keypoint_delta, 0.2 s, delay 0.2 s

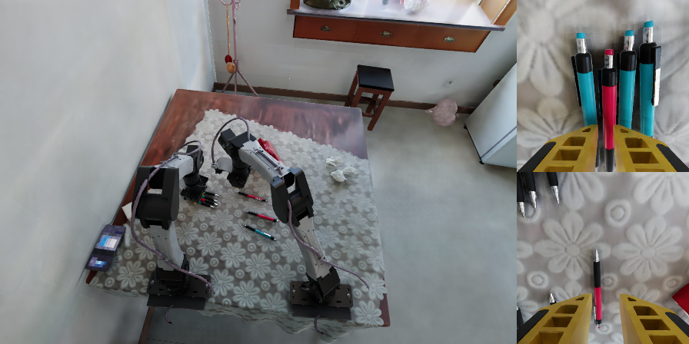R -48 884 567, -5 100 7, 32 -5 95, 21. L -212 944 528, 1 100 2, 36 -2 93, 11. Camera 968, 2 82 57, 100 -3 0

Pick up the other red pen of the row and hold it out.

R500500500499500496501500504 L502510504497500493500499501
